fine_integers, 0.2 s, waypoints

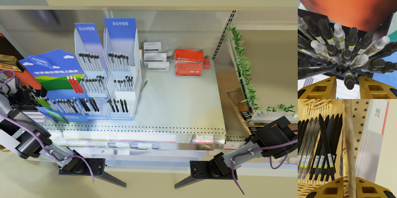R 158 -594 74, 35 -57 -74, -93 -25 -26, 7. L 282 593 282, 56 14 -81, 27 -96 2, 22. Camera -121 -28 1033, 48 3 -88, 3 -100 -2
15802,-59430,7379,20955,-17724,10038,686,28228,59330,28226,-29058,-4028,-9320,2212

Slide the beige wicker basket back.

16096,-58014,7387,20470,-18365,9883,0,27823,59301,28519,-29079,-4039,-9301,2302
